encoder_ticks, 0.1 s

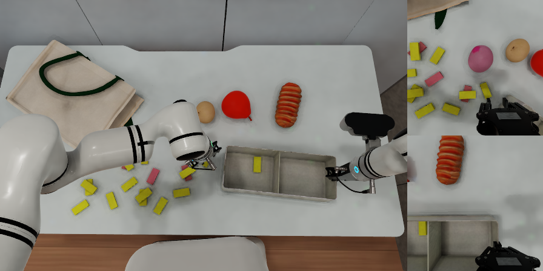R joints 84 71 -52 91 40 9 -54, 267 -343 64, 0 0 -100, -12 -99 0, 2. L joints -73 -108 147 66 -66 -64 -110, 326 -6 68, 11 -10 -99, 54 -83 15, 32. Camera 149 -6 841, 30 1 -96, -1 -100 -1
3007,2851,1459,3079,2501,2153,1436,2,1216,823,3721,2798,1294,1316,795,32

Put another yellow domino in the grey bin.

3007,2851,1459,3079,2501,2153,1436,0,1210,789,3712,2720,1278,1309,778,32
